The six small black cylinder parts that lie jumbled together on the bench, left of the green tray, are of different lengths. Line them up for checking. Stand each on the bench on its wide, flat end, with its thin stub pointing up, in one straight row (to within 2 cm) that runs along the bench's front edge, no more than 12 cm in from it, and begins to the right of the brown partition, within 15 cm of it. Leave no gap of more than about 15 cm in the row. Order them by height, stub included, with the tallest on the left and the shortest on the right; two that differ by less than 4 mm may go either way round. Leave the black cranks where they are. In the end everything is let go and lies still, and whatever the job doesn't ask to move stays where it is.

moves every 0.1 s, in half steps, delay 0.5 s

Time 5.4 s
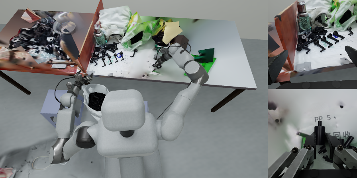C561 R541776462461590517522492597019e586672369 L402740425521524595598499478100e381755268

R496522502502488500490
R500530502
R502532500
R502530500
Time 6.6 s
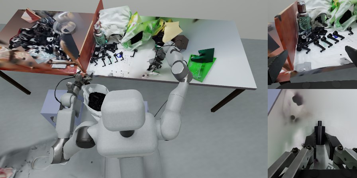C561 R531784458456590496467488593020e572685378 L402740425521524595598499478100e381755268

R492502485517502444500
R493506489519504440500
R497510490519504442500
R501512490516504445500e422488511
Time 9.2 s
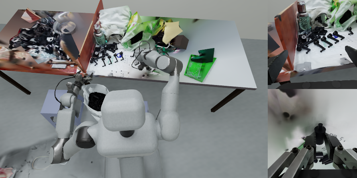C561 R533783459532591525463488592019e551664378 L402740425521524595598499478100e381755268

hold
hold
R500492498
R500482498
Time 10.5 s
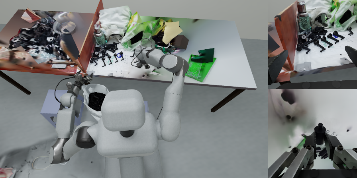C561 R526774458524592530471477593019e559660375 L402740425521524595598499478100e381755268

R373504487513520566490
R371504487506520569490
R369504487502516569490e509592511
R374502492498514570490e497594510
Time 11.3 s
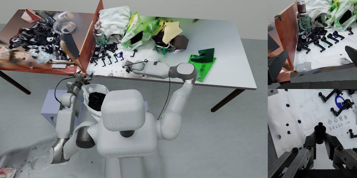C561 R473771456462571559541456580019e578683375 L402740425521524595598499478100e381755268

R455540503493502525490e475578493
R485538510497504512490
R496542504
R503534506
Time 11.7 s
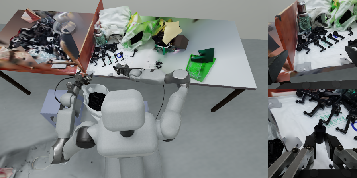C561 R447770455435547560562486577019e575702376 L402740425521524595598499478100e381755268

R502532502
R502520502
R502512502
R502506502
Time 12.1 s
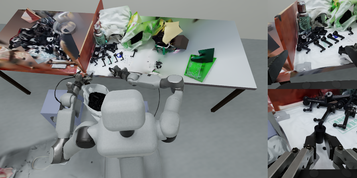C561 R438777454429538559564500577019e570716376 L402740425521524595598499478100e381755268

R502506502
R502506502
R502506500
R502506500
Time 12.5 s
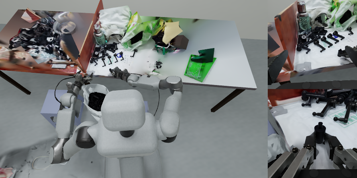C561 R438782455429538559564500577019e569718375 L402740425521524595598499478100e381755268

R502506500
R502506500
R502506500
R502502500500500500517
R502500500500500500517
R506490497500500500514
R509476495500500500505
R521452490498502502500
R532434486496502504500
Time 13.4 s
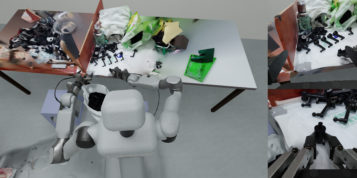C561 R438782455429538559564500577020e569718375 L402740425521524595598499478100e381755268

R551428496485510512500
R564432505472518519500e568492470
R583452514459526524500e571508460
R592466519450530529500
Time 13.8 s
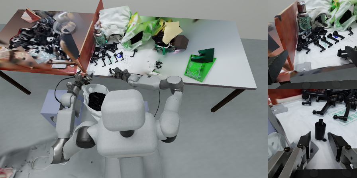C561 R440781453429539559564500577035e571717375 L402740425521524595598499478100e381755268

R600482522448534530500
R604484524450538529500
R602490522453538527500
R602488524453538527500e543520457
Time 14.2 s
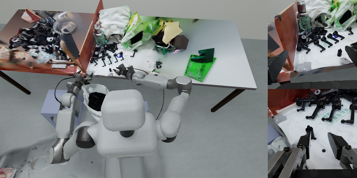C561 R450772452431543559569514571035e582714371 L402740425521524595598499478100e381755268

R604490524453542527500e537522458
R605486528454544529500
R608488526455546527494
R611490531455548525494
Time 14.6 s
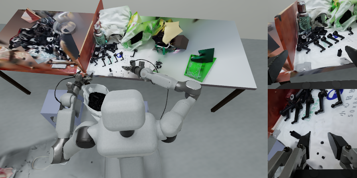C561 R472769456437553556576555534035e595715362 L402740425521524595598499478100e381755268

R607490528457548525494
R609490529459550524500e507534477
R611490529459550522500e493564477
R606490526459552525500
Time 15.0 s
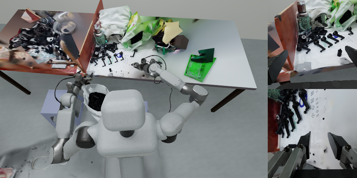C561 R493769459442562553566574487034e602718354 L402740425521524595598499478100e381755268

R605498528461554526500
R605506528463556526500e468552500
R602516526463556524500e469540507
R602522524465556522500
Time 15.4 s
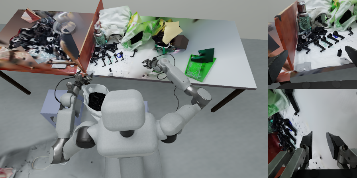C561 R515769463450570551542571443029e605721350 L402740425521524595598499478100e381755268

R582522519474544517500
R563518515481532512500e472518513
R531506512489518507500e466526512
R509502507497508506500
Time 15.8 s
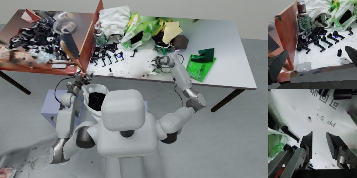C561 R536771468457577547502553415028e600732349 L402740425521524595598499478100e381755268

R504500502
R502496502e492506501
R502492504e492506503
R498492504
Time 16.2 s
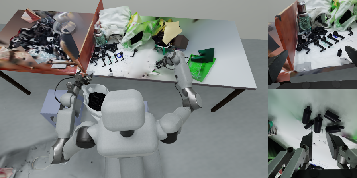C561 R552776471462582544474536410028e596736351 L402740425521524595598499478100e381755268

R502494502
R502496502
R500496502
hold
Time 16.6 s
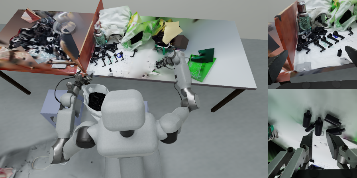C561 R552777471462581544471535411028e593738351 L402740425521524595598499478100e381755268

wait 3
R500508502
R500516504
R501526506e473524503
R501530508e467528504
R497526506
R504520504
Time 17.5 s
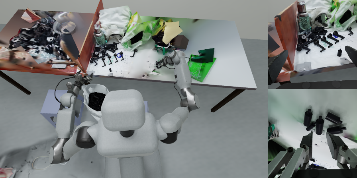C561 R552776472462581544471535411028e592739351 L402740425521524595598499478100e381755268

R504514502
R502508500e486512500
R500504498500502500481e486512500
R498502496500502502481
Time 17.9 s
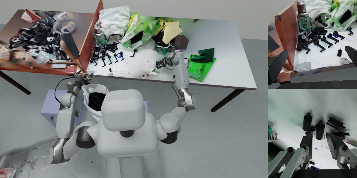C561 R552781473462581544471535411028e588742352 L402740425521524595598499478100e381755268

R500502498500500500487
R500500500500500500494
R500502500500500500494
R500502500500500500494
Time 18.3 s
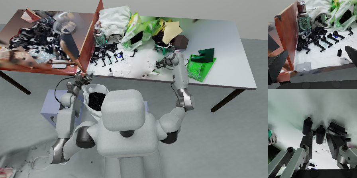C561 R553782474462581544471535411025e587743352 L402740425521524595598499478100e381755268

R498492496
R499482494
R498458486
R496440481
R470432482509488495490
R448434482513478491490
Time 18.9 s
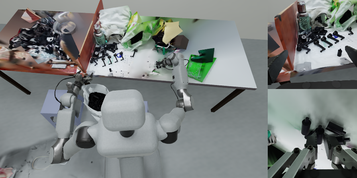C561 R552782473462581544470535411016e586744352 L402740425521524595598499478100e381755268

R411456482522462486490
R387474485530450481490
R367496483535446478490
R361502484537444476490
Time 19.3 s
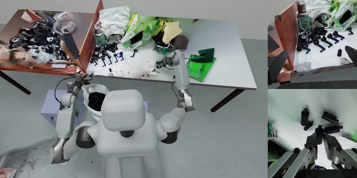C561 R551775470462581544471535411016e588743351 L402740425521524595598499478100e381755268

R359504482537444474490
R361502484539444474490
R359502482539444474490
R361500484539446474490
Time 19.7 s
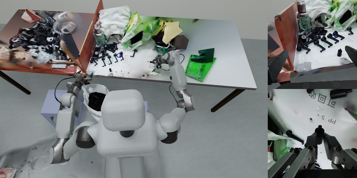C561 R536766467458578546496549413016e588743351 L402740425521524595598499478100e381755268

R361496484541448475490
R363498484541448475490
R361500484543450473490
R363502486543452473490e454488533
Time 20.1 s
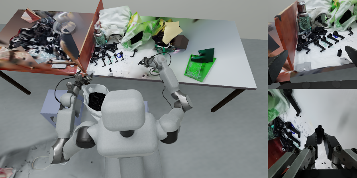C561 R505767464452572550543569442016e583746352 L402740425521524595598499478100e381755268

R361504482543452473490
R365502487545454473490
R367504487546454471490
R367506487546456469490e449440555
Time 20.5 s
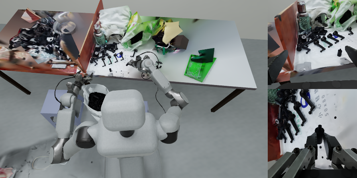C561 R477767462446566552571569487016e576746357 L402740425521524595598499478100e381755268

R369504487548458469490e443430556
R372502491552458470490
R392508492541466475490
R416516496533476478490
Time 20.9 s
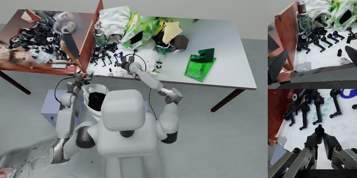C561 R449767460440559554580550535016e566742364 L402740425521524595598499478100e381755268

R453526503522486486490
R480536502509494493490e481486508
R499546506e492494503
R500542502
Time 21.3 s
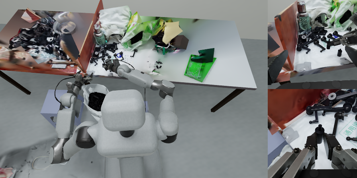C561 R421767457434552554570515570016e554731374 L402740425521524595598499478100e381755268

R502538500
R502536498
R500524498
R498514498
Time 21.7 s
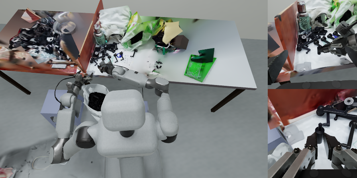C561 R412772457433550555564500577016e546727376 L402740425521524595598499478100e381755268

R498506500
R498504498
hold
hold
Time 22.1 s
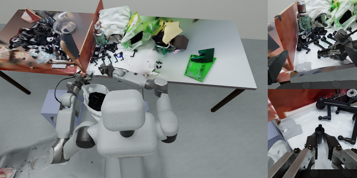C561 R412778457434551555564500577016e545728376 L402740425521524595598499478100e381755268

R500502498500500500520
R500500500500500500520
R505490494500500500516
R511482493500500500505
R525460489498502502500
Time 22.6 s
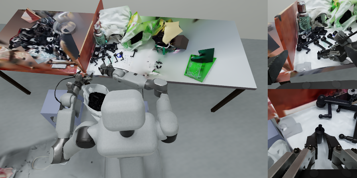C561 R412780457434551555564500577016e544729376 L402740425521524595598499478100e381755268

R538440486496504504500
R557440494483512512500
R574452502470520519500
R601474516459532524500
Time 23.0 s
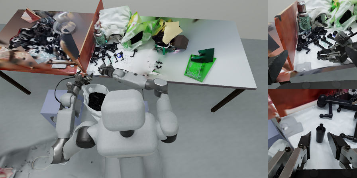C561 R412780456434551555564499577033e545729376 L402740425521524595598499478100e381755268

R613486517452538529500
R619494520450540529500e570520470
R622494522452542529500e566512471
R622490526455544527500
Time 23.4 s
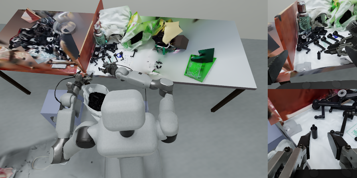C561 R422771454435553554568511572034e555729375 L402740425521524595598499478100e381755268

R622496522453546527500
R620494524455546527500
R622494524455548525500
R624494526455550525500
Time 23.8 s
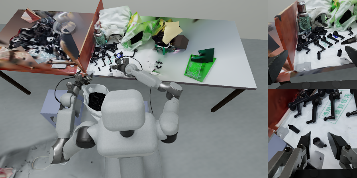C561 R445769457439560552579546541034e569733369 L402740425521524595598499478100e381755268

R624492526457550525500
R628496527457550523496e515518478
R626498526457552523500e504522482
R622496526459554525500
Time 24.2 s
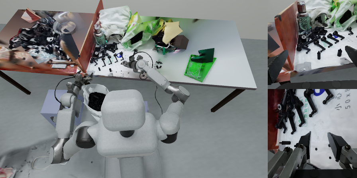C561 R470769461444567549574567493034e579736363 L402740425521524595598499478100e381755268

R622496526459554524500
R630496527461556522500
R628494529461558522500e491500505
R628502527462558520500e485500510
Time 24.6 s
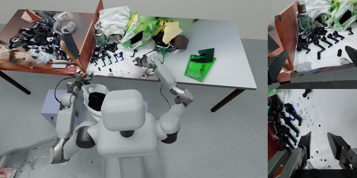C561 R495768466450573546551568447033e584738359 L402740425521524595598499478100e381755268

R620508526463558522500
R620520526465558520500
R620526526466558518500
R599528517472546513500
